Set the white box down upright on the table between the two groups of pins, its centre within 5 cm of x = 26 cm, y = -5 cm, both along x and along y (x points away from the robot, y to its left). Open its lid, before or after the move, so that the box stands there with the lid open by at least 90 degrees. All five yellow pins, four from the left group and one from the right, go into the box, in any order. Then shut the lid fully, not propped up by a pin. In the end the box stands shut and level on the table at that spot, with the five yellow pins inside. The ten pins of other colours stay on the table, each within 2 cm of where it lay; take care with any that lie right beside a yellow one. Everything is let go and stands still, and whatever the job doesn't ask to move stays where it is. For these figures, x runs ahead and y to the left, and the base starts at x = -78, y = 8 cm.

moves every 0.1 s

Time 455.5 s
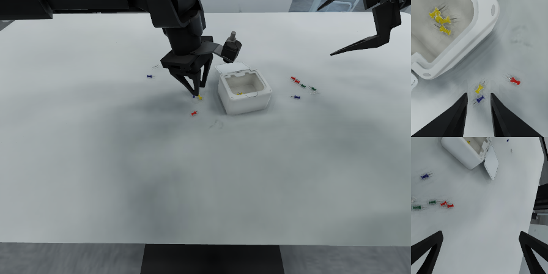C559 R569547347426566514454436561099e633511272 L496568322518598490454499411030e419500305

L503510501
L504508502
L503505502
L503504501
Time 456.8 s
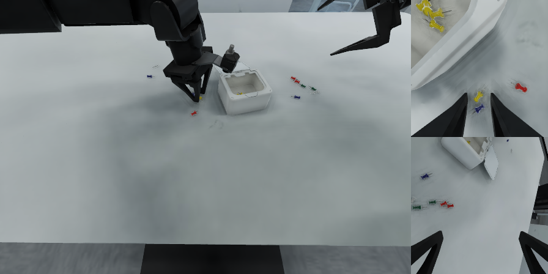C559 R569547347426566514454436561099e633511272 L496572322518598490455499411030e419503306

L504502499
L504502499
L504502499
L504502499500500501471
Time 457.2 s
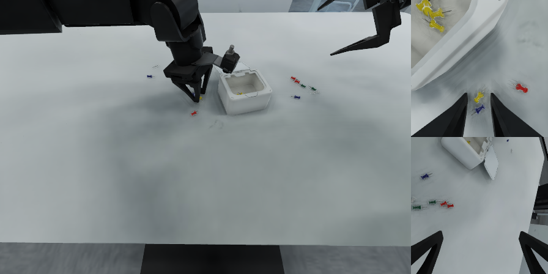C559 R569547347426566514454436561099e633511272 L497572322519598490455499410023e419503306

L504502499500500501471
L504502497500501500485
L504501498500501500491
L502502498500501501491
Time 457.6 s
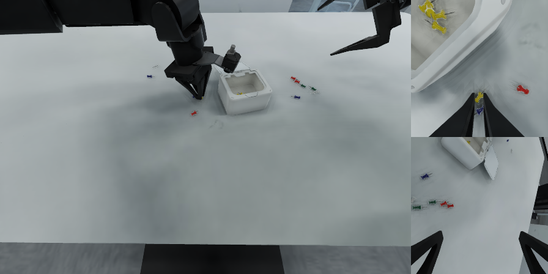C559 R569547347426566514454436561099e633511272 L497572322519598490455500411011e420503306

L502502498500501501491
L498493501
L494485504
L492474508
